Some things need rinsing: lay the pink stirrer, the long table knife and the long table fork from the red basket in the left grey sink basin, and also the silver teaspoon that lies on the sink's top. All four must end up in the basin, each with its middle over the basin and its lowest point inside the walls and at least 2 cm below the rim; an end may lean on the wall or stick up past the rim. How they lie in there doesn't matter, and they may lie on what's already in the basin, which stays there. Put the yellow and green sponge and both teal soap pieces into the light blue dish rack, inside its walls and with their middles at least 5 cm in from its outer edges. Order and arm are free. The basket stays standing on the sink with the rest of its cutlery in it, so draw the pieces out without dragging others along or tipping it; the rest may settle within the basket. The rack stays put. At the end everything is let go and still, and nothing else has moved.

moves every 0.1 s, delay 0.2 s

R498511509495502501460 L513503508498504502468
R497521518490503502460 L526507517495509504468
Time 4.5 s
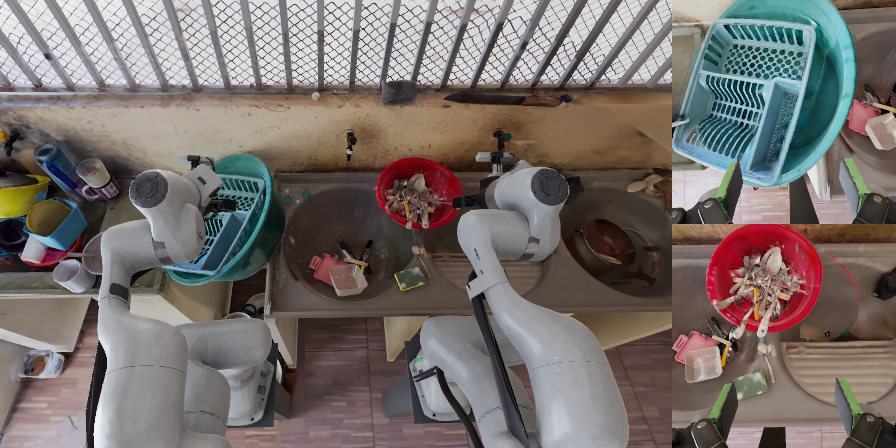C559 R600708391500587549600498504088e589665242 L422711387500588547600499501087e439664239

R494535531484506503460 L545512530492515507469
R492543544479508504464 L559514541490520509485
R490546553476509504479 L567514550488523509500
R488548559475509505490 L570515555486525510500
R488547560475509505500 L570516557486525510500
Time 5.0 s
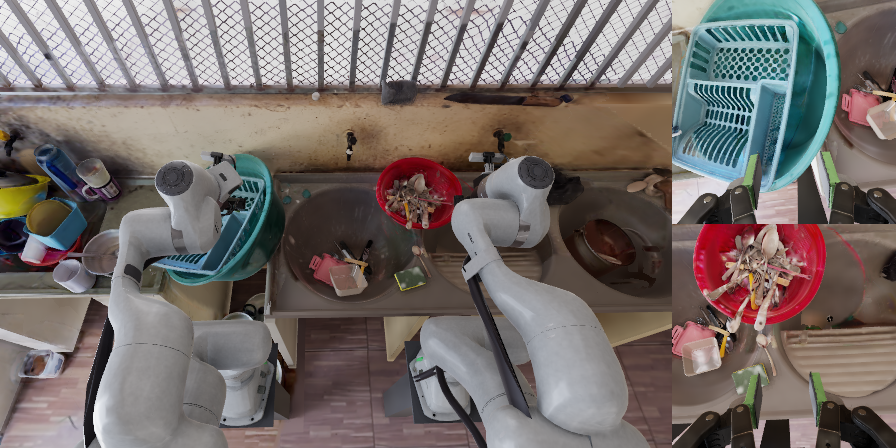C559 R599719396501593537600499500042e589656253 L433714393499591542599506488055e437658246

R487546558476509505500 L569516558486525510500
R488543553477509505500 L564520558486525510500
R487540548478509505500 L559522557487525511500
R488536544479509505500 L551528555486524511500
R488534542479508504500 L545532553486524512500
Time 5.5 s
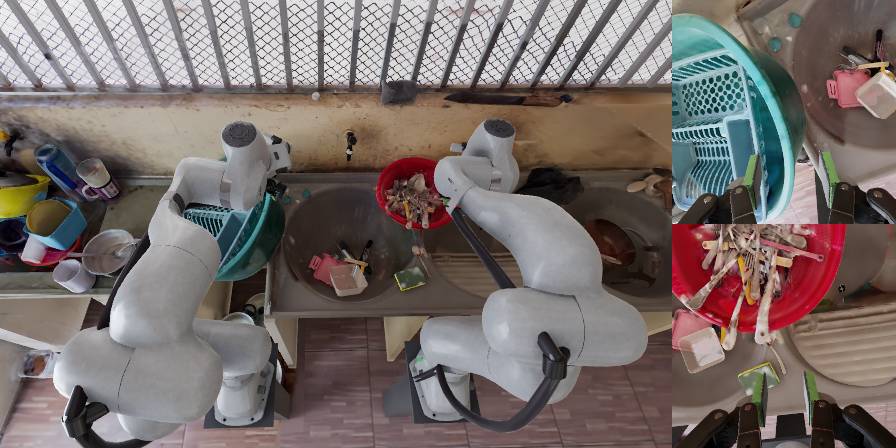C559 R596737413500600509600501491036e589639292 L457722410499596527590513458055e435642276

R488534539480508504500 L537538553486524512500
R488535537481508504500 L531543553487524511500
R488536532483507503500 L522551553487524511500
R489537527485507503500 L515557552487523511500
R489535520487506503500 L506561550488522511500
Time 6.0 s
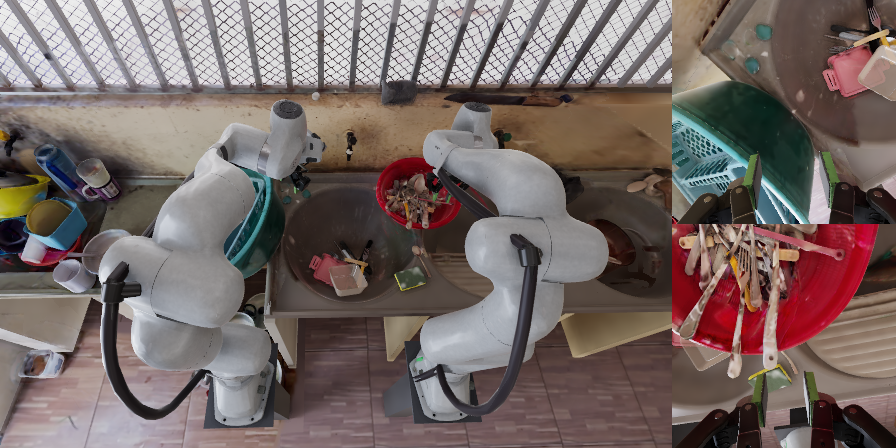C559 R593752425496599485599501483036e589641324 L471736427492599513571515432055e440639309

R489532515489506502500 L500563548489521510500
R490526510492505502500 L494564546489520509500
R490521506493505502500 L489563544490519509500
R491514504495504502500 L485562544490519509500
R492510502496504501500 L484562544491518509500
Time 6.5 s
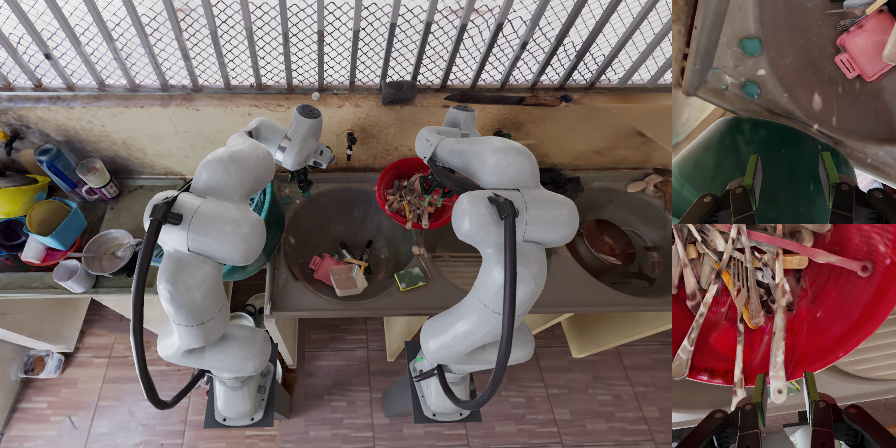C559 R592767431494596471598500479036e589649343 L471761442482598502549510413055e445648338

R492506502497504501500 L485560543491518509500
R492504502497503501500 L486559542492517509500
R493501502498503501500 L488550537493515508500
R493500502498503501500 L491541533494512507500
R493498502498503501500 L494523524496508505500
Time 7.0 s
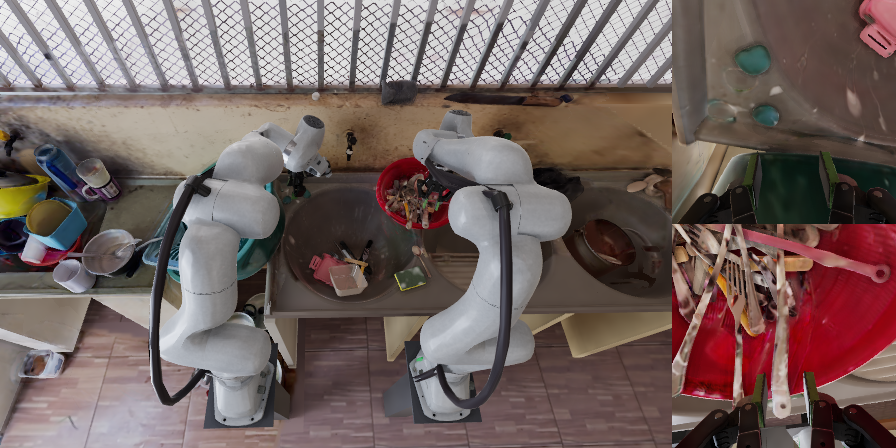C559 R591772431493595468597500477036e589651347 L465785454473596495528503404055e448664357

R494497502499503501500 L497508517498505504500
R494497503499503501500 L499497511500504503500
R494496502499503501500 L499492508500503503500
R495497502 L499491505500503503500
R496498501 L498493504500502503500
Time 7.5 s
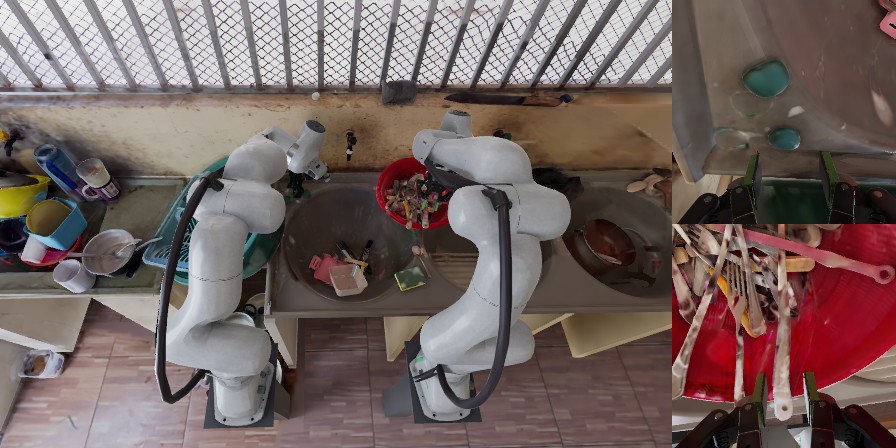C559 R590773431492594468597500476036e589652348 L463795460471595493522500402055e449674366

R498500501 L498495503
L499497502
hold
hold
hold
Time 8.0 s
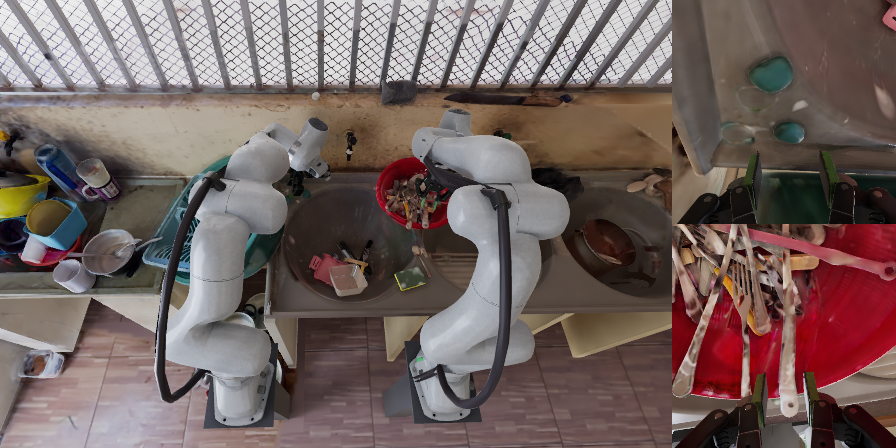C559 R589772431491594467597500475036e589652348 L463792462468595494520500402055e450674366

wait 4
R500510496 L495512498
R500519492 L491520497
R500522492 L490522497
R499526491 L491525497
R499525492 L493523497
R498523492 L494520498
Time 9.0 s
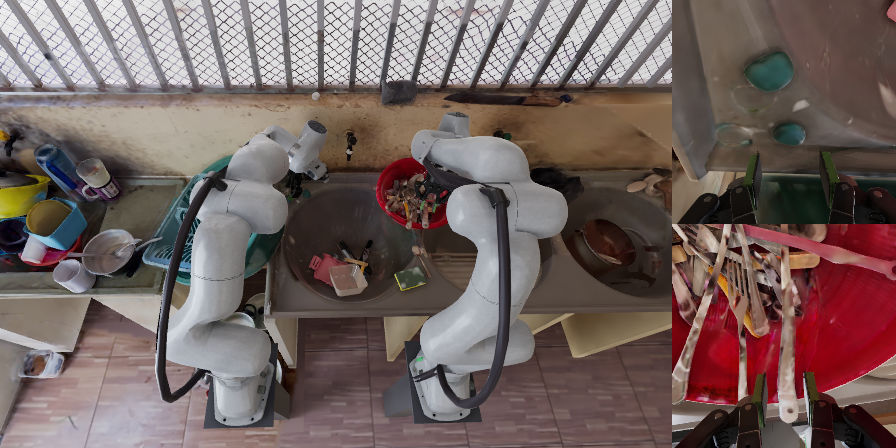C559 R589776430491593466597500475036e589653350 L461796461467594493520499402055e450675366

R498517493 L495515498
R498515494 L496513498
R498513494 L496511498
R498513495 L497511498
R498511495 L497510498
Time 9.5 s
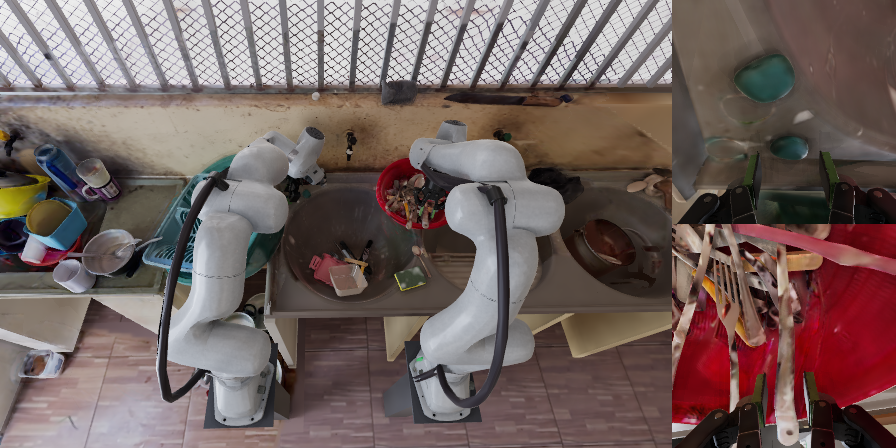C559 R589782428491593465597500474036e589654351 L459802461467594493519499402055e450678368

R497512495 L497510498
R497512495 L497511498
R497511496 L498509498
R498509496 L498507498
R498507497 L499505499
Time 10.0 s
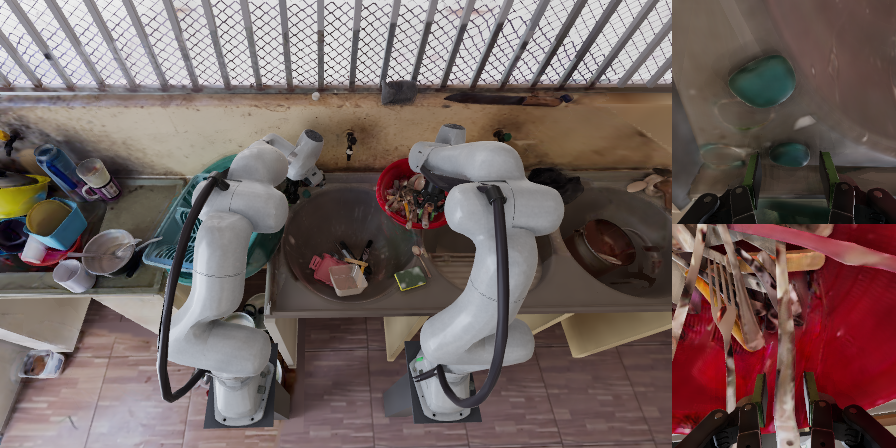C559 R589784427491593465597500474036e589654352 L458805460467594493519499402055e450679369

R498505497 L499504499
R498504498 L500503499
R498504498 L500503499
R499503497 L499503498
R499501497 L500502497
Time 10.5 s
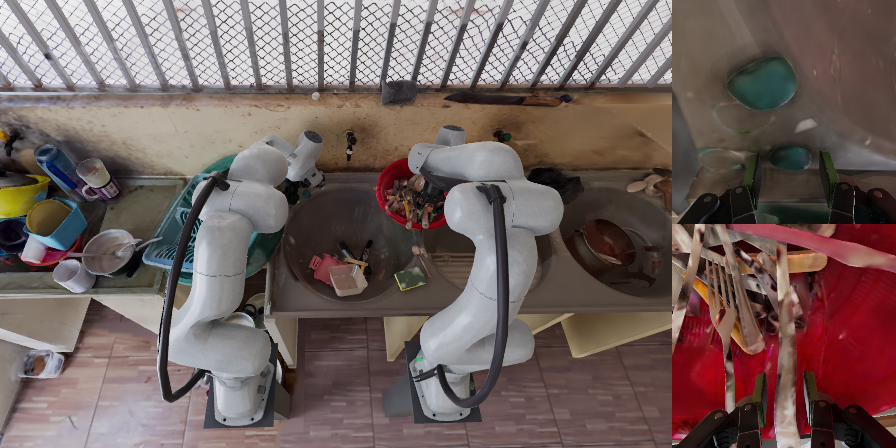C559 R589786427491594466597500474036e589655352 L458806461467594493519499402055e449679369

R500499497 L500500497
R500497498 L501500496
R500496499 L501500496
R500496499 L501500496
R500497499 L501500496
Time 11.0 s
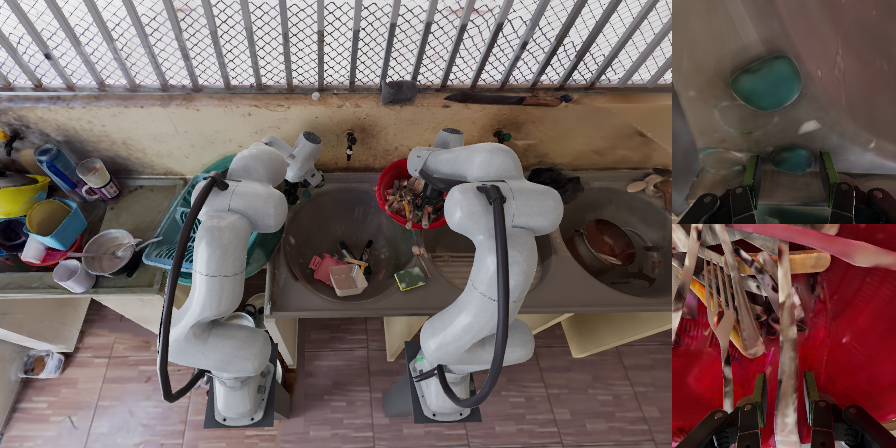C559 R588787426491594467597500474036e589654352 L457806461468594494520501402055e449679369

L501500496
L501500497
L501500497
hold
hold
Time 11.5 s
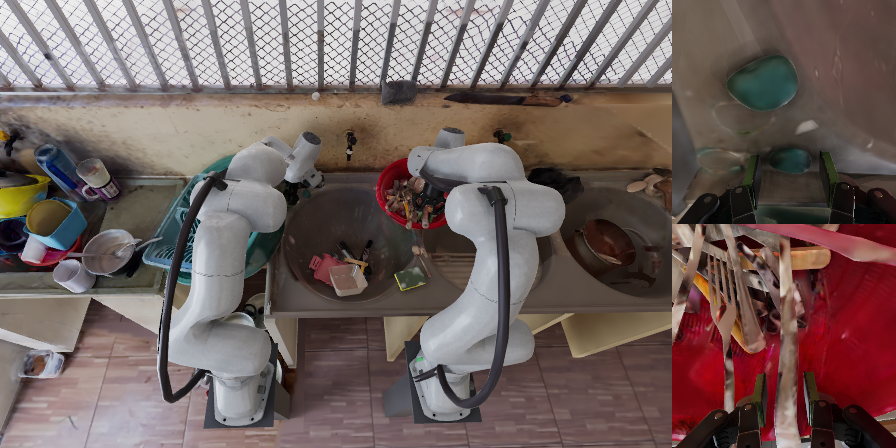C559 R588786426491594467597500475036e589654351 L457806460468595494519501402055e449679369

hold
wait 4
R501501501500500500464 L500499500499500500460
R501501501500500500464 L500499500499500500460
R501501501500500500464 L500499500499500500460
R501501501500500500479 L500501499499500500462
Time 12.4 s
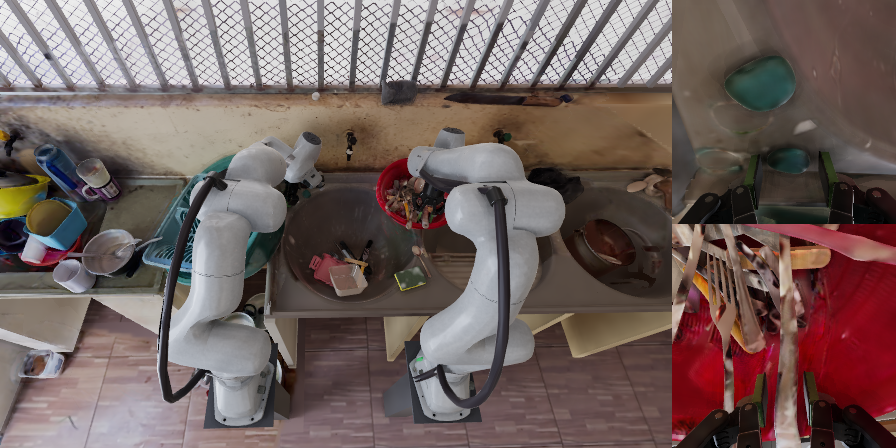C559 R588786426491594467597500475029e589654351 L457806460468595494519501402046e449678369

R501500501500500500482 L500502499499500500466
R501500501500500500482 L500502499499500500466
R499492496496500501482 L503487500499500500466
R498483491492500502490 L506473500
R497476486489500503490 L510459501500501499490
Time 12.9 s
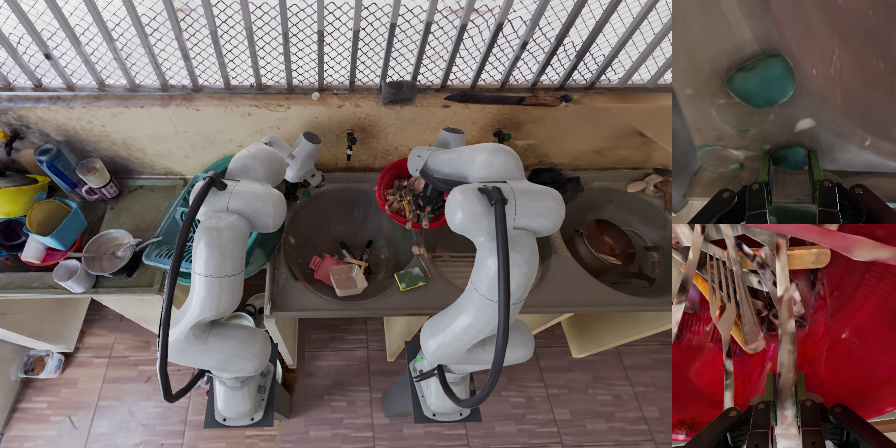C559 R588786426491594467597500475018e589654351 L457806460468594494519500402034e449678368

R496471485488500503490 L512446503501503498490
R497473487490500503490 L510445504501504498490
R496474485492500502490 L509443500501505498490
R495474482494500502490 L508444496501506498490
R495473478495500501490 L508448494501507497490
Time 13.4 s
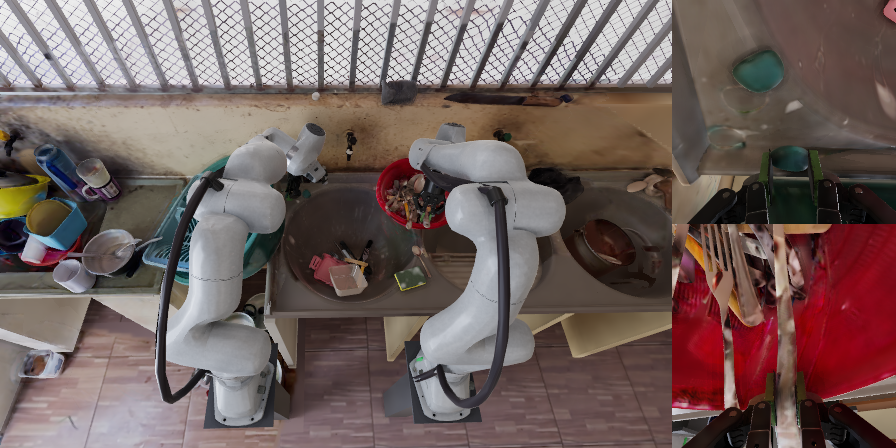C559 R587780422489590457597500475018e589653350 L461795459468594493518499402034e449673365

R494471471495500501490 L509446492501508497490
R492471467496500500490 L509445491500508497490
R492473468 L507449491500508497490
R490468464500500499490 L507447491501508497490
R488463461502500499490 L508446492501508497490
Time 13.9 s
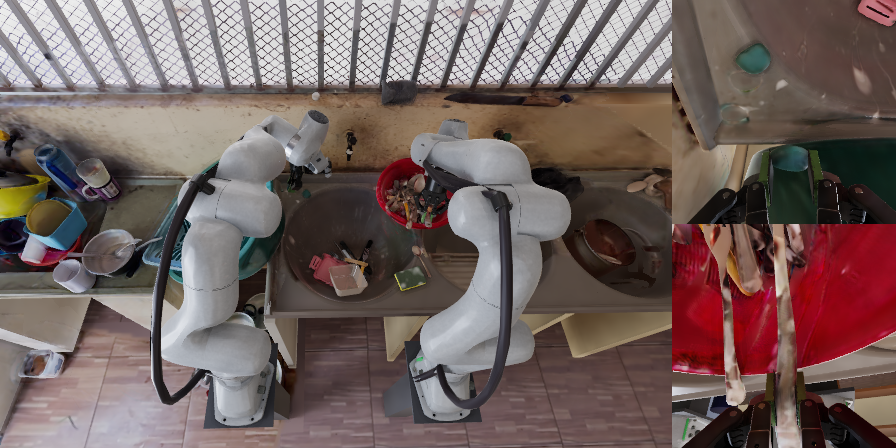C559 R586773416488587453597501475018e589650346 L465778457469595495511498401034e448664358

R487457463505499498490 L506452493501507497490
R488456467506498497490 L505460495501506498490
R490458472507498496490 L503469497501505498490
R493465477506499496490 L502477498501504498490
R497477482504500496490 L501483500501503498490
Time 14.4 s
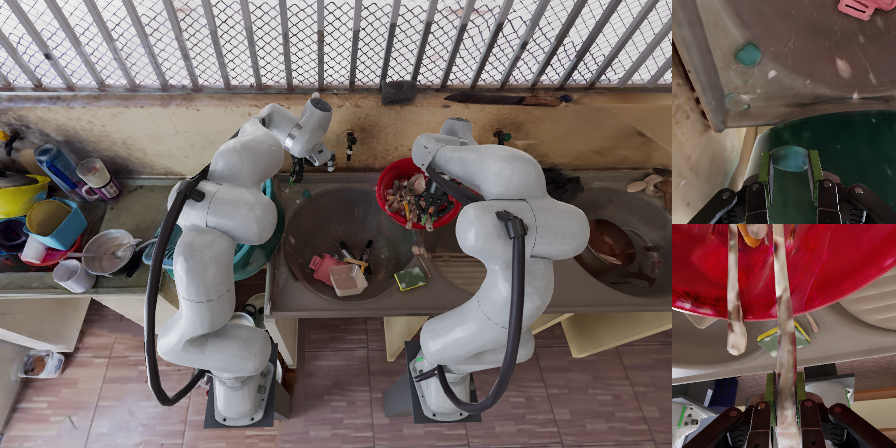C559 R582762407488589457597503478018e588644332 L468764454470595498503498400034e447657351

R499482486503500495490 L500486501501502498490
R500486489503500495490 L500486502
R500487491503499494490 L500486502
R500486492503499494490 L500485502501502498490
R501486493503499494490 L501484502501502498490
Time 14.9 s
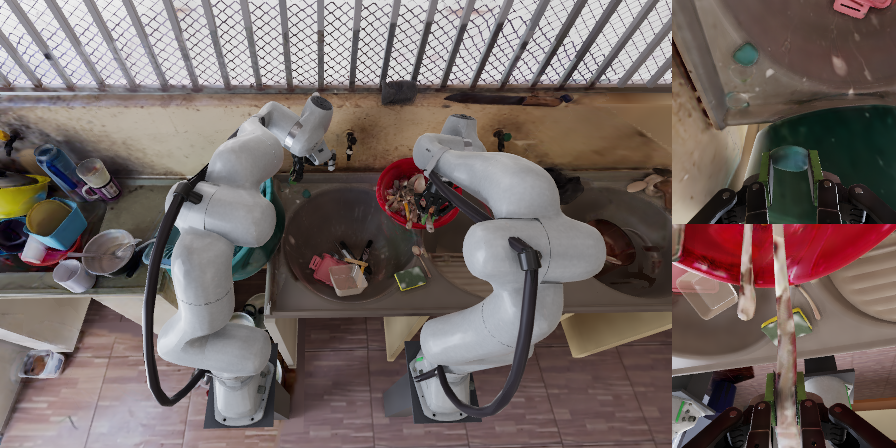C559 R580754403488592462598504480018e588640321 L468761453470596498501498400034e447656349

R503486493504499494490 L501484502501502498490
R504486493504500493490 L500484502
R505488493503500493490 L500485503
R505491494502500494490 L500487503
R505494495502500494490 L500488503
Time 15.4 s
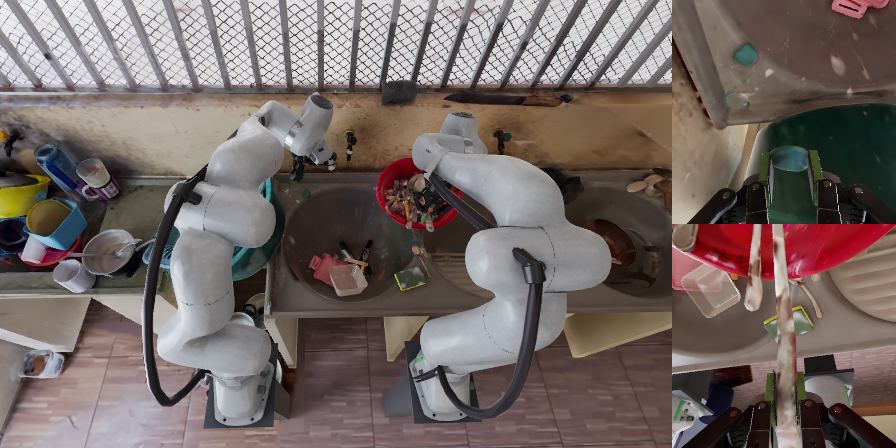C559 R579750402489593465598505482018e588639317 L469760452471596498500498400034e447655349

R505496495501501494490 L500488503
R505497496501501494490 L500488503
R505497496501501494490 L500489503
R503497497501500495490 L500492503
R501497498501500497490 L500496502
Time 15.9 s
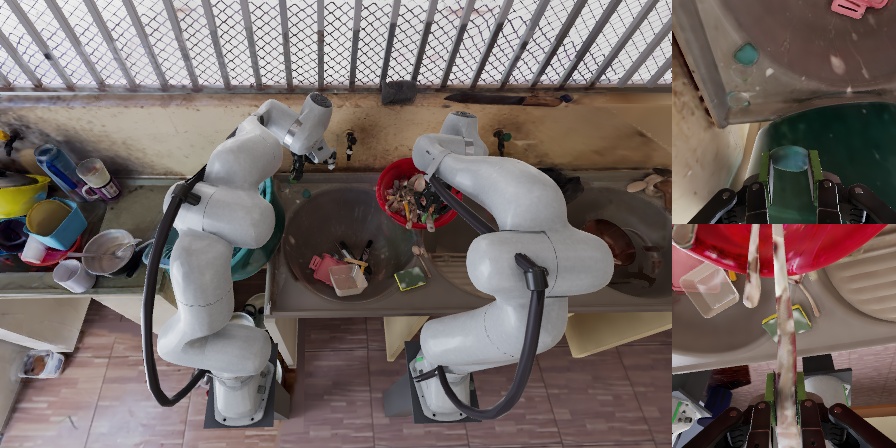C559 R579749402491593466598503482018e588639315 L469758453471596498499498400034e447655348

R501498499
L501502500
L501503500
R501502501 L501503500
R501502501 L500502501
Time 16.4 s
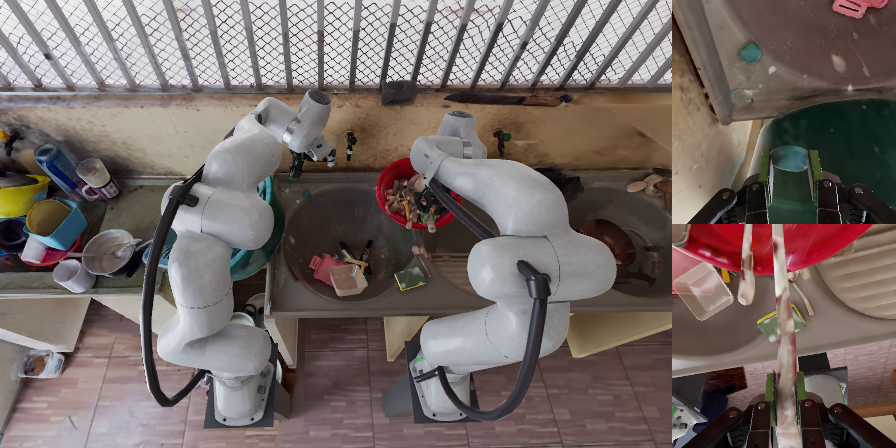C559 R580748401494594467598500482018e588638313 L469756453472596499499499400034e447654347

L500502501
L500501502
L500501502
L500501502
L500501502
R490501504501495501490 L499486500500501499490
R479502507503490501490 L498471499500501498490
R463503510506482502490 L492448497500502496490
R450504512507476502490 L484430494499503494490
R444505512508473502490 L467427493499505493490
R443505512508471502490 L452432492499506492490
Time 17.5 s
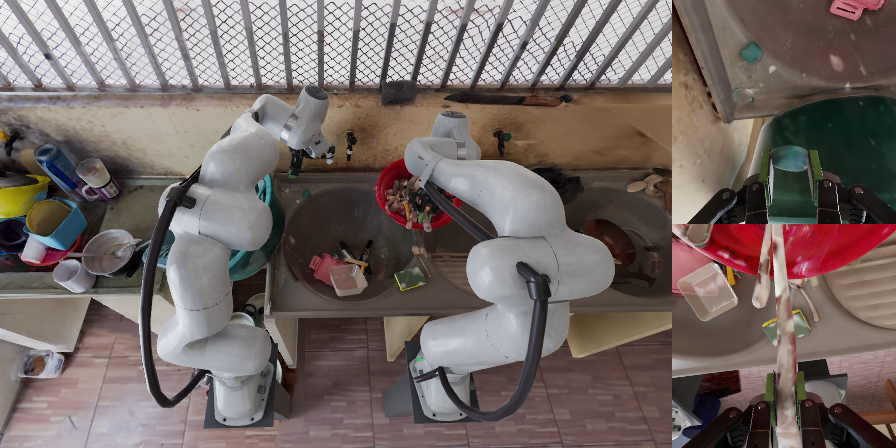C559 R574748403496595470599501490018e587638313 L468750453475597499498499400034e445653345

R446507513508471503490 L438454493499506492490
R448509514508471503490 L429474494499505492490
R450514515507471503490 L425492493498505492490
R450518516507471502490 L425501494499505492490
R451526516507471502490 L427503496499505492490
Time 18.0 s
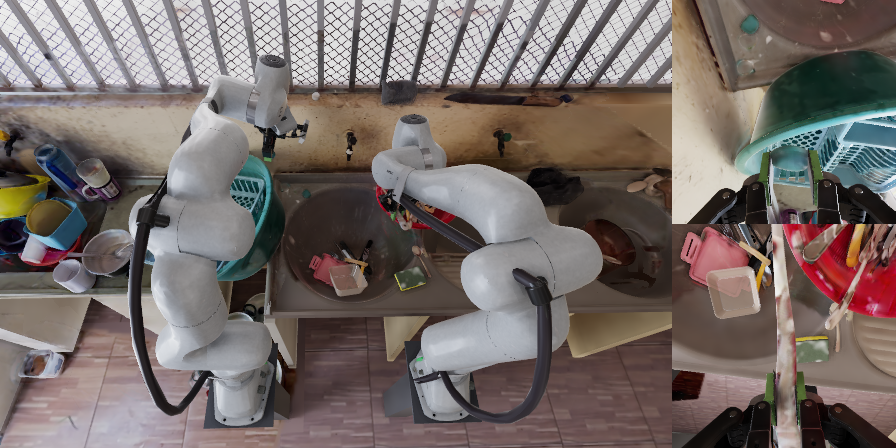C559 R553750407501598481597503523018e584639313 L448730452486599500491499400034e439646335

R452532517507471502490 L429503497500505493490
R456544518507472502490 L431503497500505493490
R460555518507472502490 L432505498500505493490
R470567516505475502490 L436515498500505493490
R477575514504478502490 L439525501500505493490
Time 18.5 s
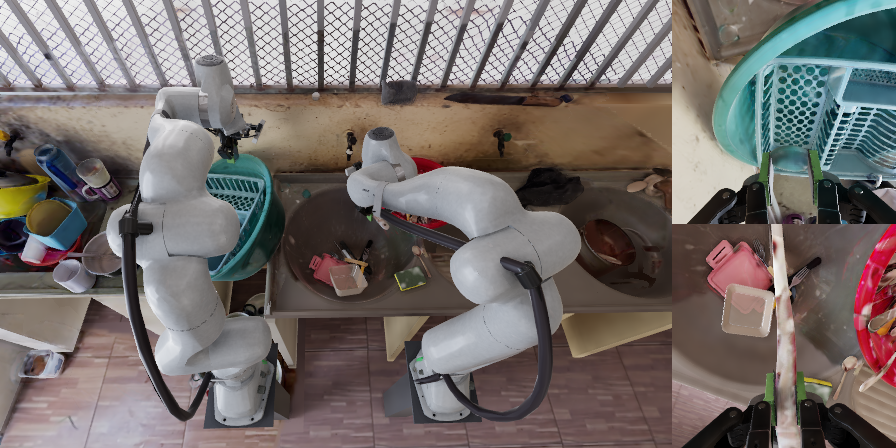C559 R535759412503600494584501555018e579640320 L420732451496600499484498401034e432646334

R488579512503483501490 L449541504500504495490
R495581512502486501490 L457553506500503496490
R499580510501489501490 L470564507500502497490
R503580511501490501490 L480568507500502497490
R505579512501491500490 L488569506
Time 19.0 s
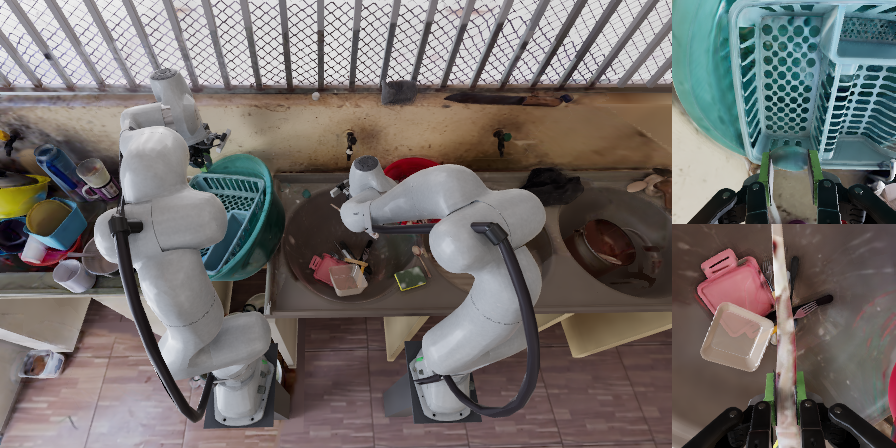C559 R529786416502600501570498572018e574647337 L397742449504600499480500402034e425648336

R505579512501491500490 L493568506
R504579514501491500490 L496566505
R502579516502491500490 L497565504
R502579517502491500490 L497563504
R502580517502491500490 L496560504
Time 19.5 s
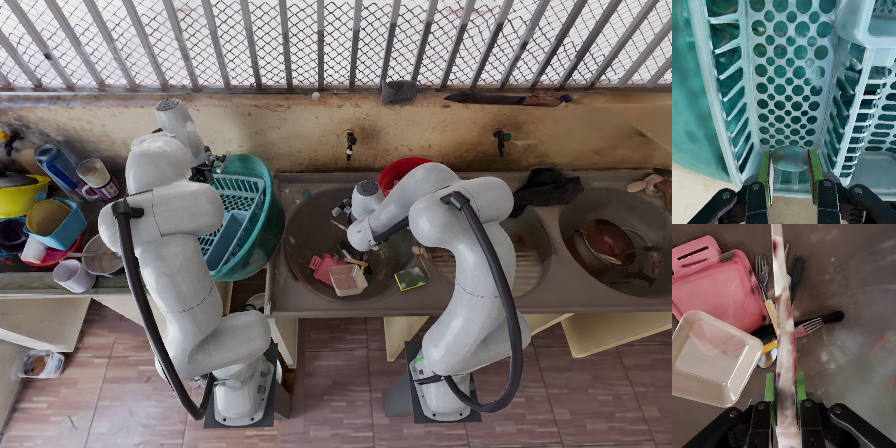C559 R531814418500600503563497578018e569660355 L393768450506600499479500402034e421654345

R503577517502491499490 L497552504
R503575517502492499490 L497545503
R503566516502494499490 L498536503
R502558515501495499490 L498529503
R502547514501496499490 L499523503
